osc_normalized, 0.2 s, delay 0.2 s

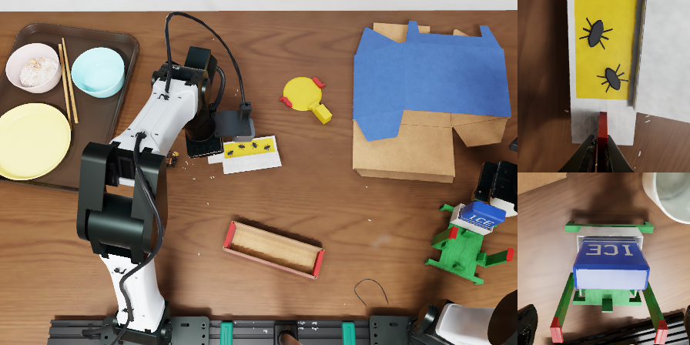R 220 -370 161, -2 1 -100, -38 -93 0, 88. L 370 155 62, -3 -12 -99, -99 -16 5, 5. Camera 18 52 908, 33 1 -94, 0 -100 -1

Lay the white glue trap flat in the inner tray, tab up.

[0.000, 0.000, 0.000, 0.000, 0.000, 0.000, -0.95, -0.251, -0.088, 0.028, 0.001, -0.012, -0.142, 1.00]
